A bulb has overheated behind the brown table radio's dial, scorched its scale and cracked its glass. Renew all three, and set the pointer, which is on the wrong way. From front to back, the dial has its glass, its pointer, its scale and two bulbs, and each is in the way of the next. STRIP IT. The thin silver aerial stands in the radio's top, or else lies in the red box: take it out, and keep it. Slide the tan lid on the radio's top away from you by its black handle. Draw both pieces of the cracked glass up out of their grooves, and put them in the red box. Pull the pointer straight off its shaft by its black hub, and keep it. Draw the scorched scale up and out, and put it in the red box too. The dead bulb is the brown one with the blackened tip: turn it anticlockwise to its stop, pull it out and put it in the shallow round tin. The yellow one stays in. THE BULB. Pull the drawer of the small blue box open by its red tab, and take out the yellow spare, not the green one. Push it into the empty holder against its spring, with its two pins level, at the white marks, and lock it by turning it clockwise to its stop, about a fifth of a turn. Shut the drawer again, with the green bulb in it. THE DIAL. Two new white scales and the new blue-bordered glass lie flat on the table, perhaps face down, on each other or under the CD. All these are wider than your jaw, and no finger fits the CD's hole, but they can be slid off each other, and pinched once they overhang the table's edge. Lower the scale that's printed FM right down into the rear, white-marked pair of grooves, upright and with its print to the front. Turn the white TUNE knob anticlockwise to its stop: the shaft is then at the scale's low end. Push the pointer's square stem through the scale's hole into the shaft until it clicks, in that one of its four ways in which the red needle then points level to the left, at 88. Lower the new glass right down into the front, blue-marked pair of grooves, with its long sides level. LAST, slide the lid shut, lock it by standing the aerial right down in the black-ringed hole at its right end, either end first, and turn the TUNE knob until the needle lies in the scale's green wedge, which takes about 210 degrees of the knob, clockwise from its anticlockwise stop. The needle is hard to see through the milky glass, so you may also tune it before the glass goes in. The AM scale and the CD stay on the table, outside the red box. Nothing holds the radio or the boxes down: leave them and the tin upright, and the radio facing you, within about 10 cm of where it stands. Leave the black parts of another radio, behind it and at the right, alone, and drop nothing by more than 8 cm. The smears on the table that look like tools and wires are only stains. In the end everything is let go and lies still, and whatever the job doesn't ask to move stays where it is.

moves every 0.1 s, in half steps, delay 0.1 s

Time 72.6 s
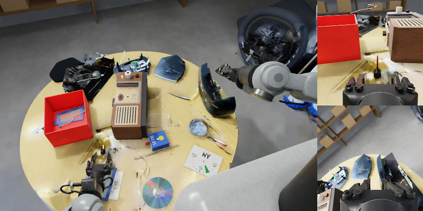C552 R561661415477563574587547487024e665614332 L443720357494542591600500507052e417625233

L500494504
L502494505
L504494506
L504494506
L503494503
L503494503
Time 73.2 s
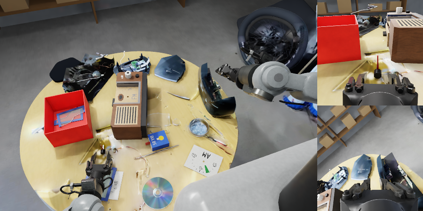C552 R561661415477563574587547487024e665614332 L443720357494541591600500507052e417623233

L500494504
L501496503
L503496503
L503494503
L503494503
L501496503
L501496503
L501496503
L503496503
L503496503
L501488503496498498500e495488502
L506468496488492493500e486462502
L515446480480486487500e477434498
L532438462473484482500e477422492
L545446448473488482500e482428486
L540460459481494487500e491452485
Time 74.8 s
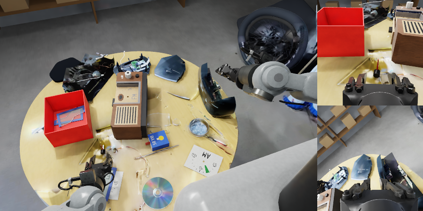C552 R561661415477563574587547487024e665614332 L446712348488560579597491521052e414613233

L523478482493500495500e497480492
L509490500
hold
L501496503
L501496503
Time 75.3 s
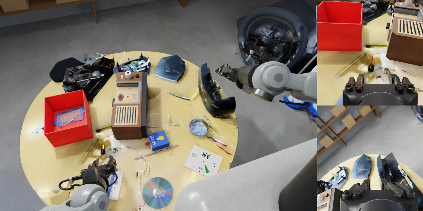C552 R561661415477563574587547487024e665614332 L449709346490563577597490521052e413608231

L501496503
L501496503
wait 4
L498490519498498499500e499502508
L496462568497494497500e495508535
L504418626498494495500e494510567
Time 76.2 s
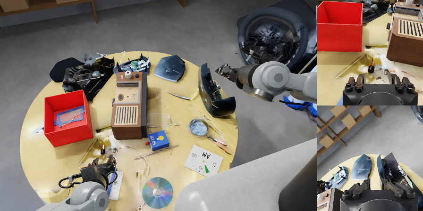C552 R561661415477563574587547487024e665614332 L449707350489565575597489523052e412608236

L518376659501498494500e493502591
L532350656500504496500e496486599
L539354624499508497500e498476589
L531392579501506498500e499478556
L512452533e500488524
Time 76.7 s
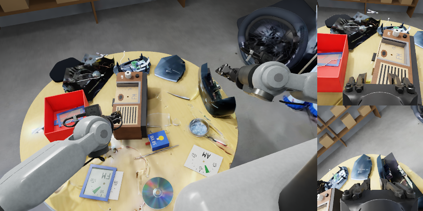C552 R561661415477563574587547487024e665614332 L456676382494567574597485521052e411606253

L499494506
L499506497
hold
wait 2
L508510508498502499500e502502514
L527530529492506499500e507504549
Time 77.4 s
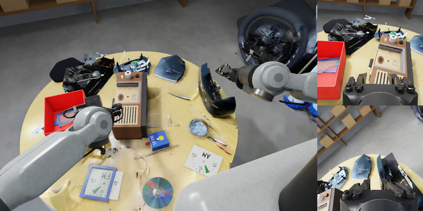C552 R561661415477563574587547487024e665614332 L457676383494567574597486521052e413605260

L550550555483512499500e519504596
L567562577478516501500e533498633
L570560590476516505500e551486651
L570550594478516510500e567472656
L564532594481516513500e580462647
